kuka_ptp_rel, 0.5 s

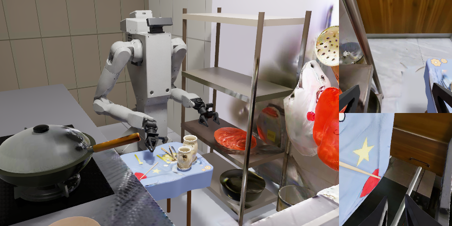R joints 21 -20 24 112 94 -45 29, 440 -196 107, 86 -32 -41, 46 9 88, 21. L joints -32 5 2 -125 4 26 0, 435 245 187, 92 -1 -40, -1 -100 -1, 89. Camera 1936 -859 938, -83 43 -34, 46 89 0

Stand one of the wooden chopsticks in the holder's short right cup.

R: PTP_REL {A1 -9.75, A2 1.88, A3 -0.43, A4 -1.40, A5 14.09, A6 22.31, A7 41.43}
R: GRIP(21.8)
L: GRIP(89.1)
